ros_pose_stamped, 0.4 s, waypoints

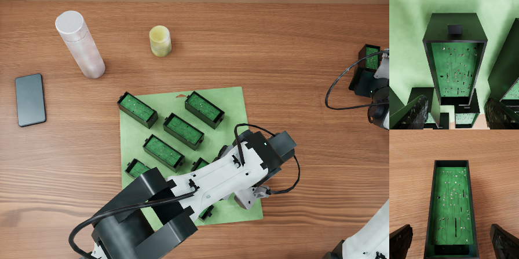R 504 -441 39, 79 -19 -59, -24 -97 0, 75. L 227 0 72, 19 32 -93, -80 60 4, 47. Camera 45 49 863, 35 -1 -94, -2 -100 1
right_pose: {position: {x: 0.5042, y: -0.4407, z: 0.0394}, orientation: {x: 0.884, y: -0.105, z: 0.451, w: 0.054}}
right_gripper: {position: 0.0749}
left_pose: {position: {x: 0.2273, y: -0.0001, z: 0.0724}, orientation: {x: -0.434, y: 0.882, z: 0.102, w: 0.157}}
left_gripper: {position: 0.0475}

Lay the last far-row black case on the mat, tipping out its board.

right_pose: {position: {x: 0.5032, y: -0.4393, z: 0.0265}, orientation: {x: 0.887, y: -0.100, z: 0.447, w: 0.050}}
right_gripper: {position: 0.0758}
left_pose: {position: {x: 0.2288, y: -0.0030, z: 0.0956}, orientation: {x: -0.437, y: 0.881, z: 0.085, w: 0.161}}
left_gripper: {position: 0.0477}
